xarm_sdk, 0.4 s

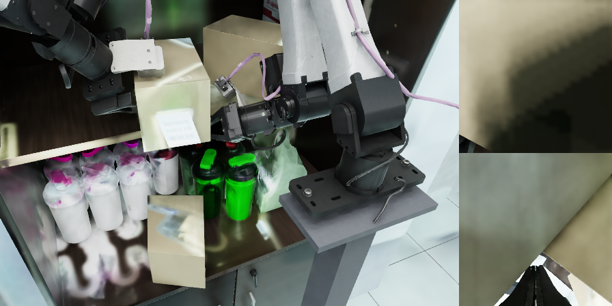R 276 -170 418, 42 84 -35, 59 -55 -59, 0. L 321 -51 519, 43 -52 -73, -80 15 -58, 85. Camera -287 29 830, 72 -33 -61, -40 -92 3
right.set_servo_cartesian([275.8, -169.8, 418.4, -120.8, -46.2, -3.3])
right.set_gripper_position(0)
left.set_servo_cartesian([321.1, -50.7, 519.2, -141.7, -20.7, -116.2])
left.set_gripper_position(810)

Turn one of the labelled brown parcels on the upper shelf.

right.set_servo_cartesian([282.3, -169.2, 429.2, -120.2, -50.3, -3.3])
left.set_servo_cartesian([317.7, -54.5, 519.1, -141.6, -21.3, -117.0])
left.set_gripper_position(801)
